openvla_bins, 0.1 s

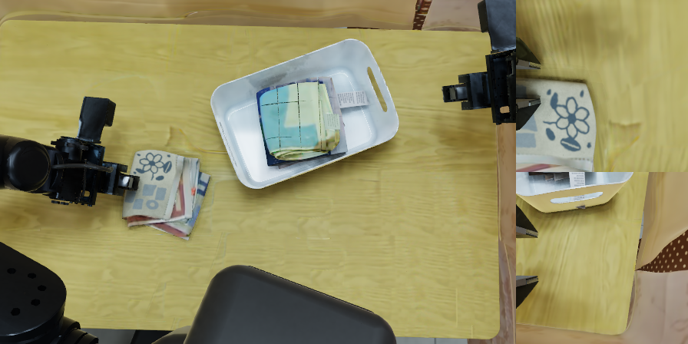R 337 -132 1010, -10 -8 99, 99 -14 8, 38. L -249 20 1143, 22 11 97, 96 14 -23, 30. Camera 1168, 0 -16 -99

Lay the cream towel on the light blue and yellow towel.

128 128 128 128 128 128 93 128 128 129 128 128 128 72
